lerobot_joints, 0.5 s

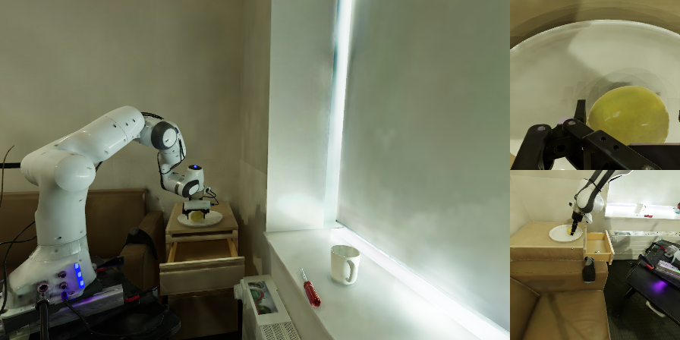R joints 6 56 16 -92 2 165 -40, 699 288 30, 23 30 -93, -78 63 1, 87. Camera -201 -843 520, 78 61 -14, 62 -79 2
{"j1.pos": 6.5, "j2.pos": 56.0, "j3.pos": 16.3, "j4.pos": -92.0, "j5.pos": 1.9, "j6.pos": 165.4, "j7.pos": -39.7, "grip.pos": 99}

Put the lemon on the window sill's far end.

{"j1.pos": 8.6, "j2.pos": 58.4, "j3.pos": 14.7, "j4.pos": -87.7, "j5.pos": 1.6, "j6.pos": 164.6, "j7.pos": -38.1, "grip.pos": 100}
